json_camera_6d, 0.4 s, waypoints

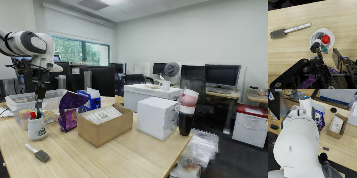R -453 77 616, 0 99 -14, -70 10 71, 27. Camera 360, 3 -98 -19
{"arm": {"position": [-0.453, 0.077, 0.616], "rotation": [-0.718, -0.098, -0.689, -0.696, 0.096, 0.712], "gripper": 0.027}}

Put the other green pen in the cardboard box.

{"arm": {"position": [-0.453, 0.093, 0.615], "rotation": [-0.716, -0.105, -0.690, -0.698, 0.093, 0.710], "gripper": 0.027}}
